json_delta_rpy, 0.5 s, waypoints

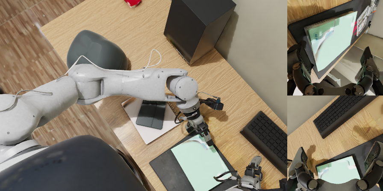R 481 -262 203, 78 -13 -62, -41 -85 -34, 120. L 440 -68 81, -6 -76 -64, -5 -64 77, 100. Camera 210 4 974, 16 21 -96, 80 -60 0

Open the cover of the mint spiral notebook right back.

{"right": {"position": {"x": 0.1, "y": -0.7, "z": 0.3}, "rotation": {"roll": 0.0, "pitch": 0.1, "yaw": -0.1}}, "left": {"position": {"x": -2.5, "y": -16.5, "z": -24.5}}}
